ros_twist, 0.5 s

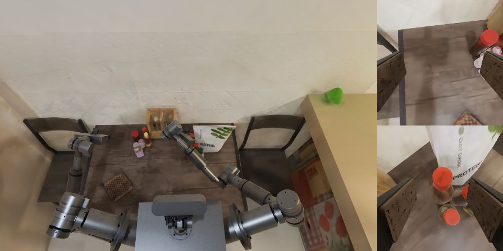R 514 -46 232, 45 -40 -80, -68 -74 -1, 51. L 510 463 253, 60 -8 -80, -13 -99 1, 78. Camera -159 -11 1397, 54 -3 -84, -3 -100 1

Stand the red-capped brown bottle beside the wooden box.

right_twist: {linear: {x: 0.036, y: -0.033, z: -0.063}, angular: {x: 0.00, y: 0.00, z: 0.00}}
right_gripper: {position: 0.042}
left_twist: {linear: {x: 0.000, y: 0.000, z: 0.000}, angular: {x: 0.00, y: 0.00, z: 0.00}}
left_gripper: {position: 0.078}
